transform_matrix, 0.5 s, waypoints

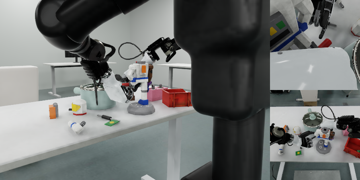R 440 -25 83, -37 56 -74, 84 55 -1, 23, tips -67 134 179, -67 173 195, -65 125 142, -84 131 131, -103 137 119. L 424 30 109, 61 -79 0, -1 -1 -100, 40, tips 38 108 195, 41 180 210, 45 124 155, 66 127 146, 87 134 139. Camera -271 556 254, 75 -64 -18, -65 -76 0
right matrix: -0.403 0.838 -0.369 0.440 0.626 0.546 0.557 -0.025 0.668 -0.007 -0.744 0.083; gripper: 0.023; thumb: -0.067 0.134 0.179; index: -0.067 0.173 0.195; middle: -0.065 0.125 0.142; ring: -0.084 0.131 0.131; little: -0.103 0.137 0.119
left matrix: -0.791 -0.014 0.612 0.424 -0.612 -0.011 -0.791 0.030 0.018 -1.000 0.000 0.109; gripper: 0.040; thumb: 0.038 0.108 0.195; index: 0.041 0.180 0.210; middle: 0.045 0.124 0.155; ring: 0.066 0.127 0.146; little: 0.087 0.134 0.139

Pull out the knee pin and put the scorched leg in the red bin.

right matrix: -0.412 0.833 -0.370 0.439 0.629 0.554 0.546 -0.024 0.660 -0.008 -0.751 0.083; gripper: 0.000
left matrix: -0.788 -0.011 0.616 0.427 -0.616 -0.017 -0.788 0.029 0.019 -1.000 0.007 0.113; gripper: 0.038; thumb: 0.038 0.109 0.195; index: 0.041 0.181 0.210
